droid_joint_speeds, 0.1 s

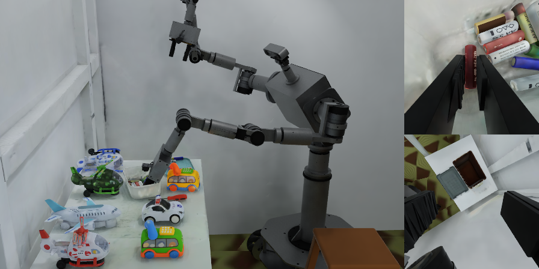R joints 59 54 -120 65 -132 146 -12, 416 -404 373, 31 3 -95, 65 -73 19, 72. L joints -43 77 -84 -11 -12 77 7, 759 296 21, 45 -20 -87, -37 -93 2, 13. Camera 1057 1743 766, -32 -88 -34, -94 34 0

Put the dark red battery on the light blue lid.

[0.00, 0.00, 0.00, 0.00, 0.00, 0.00, 0.00, 0.00, -0.24, 0.05, 0.07, 0.01, 0.06, 0.28, -0.19, 0.88]
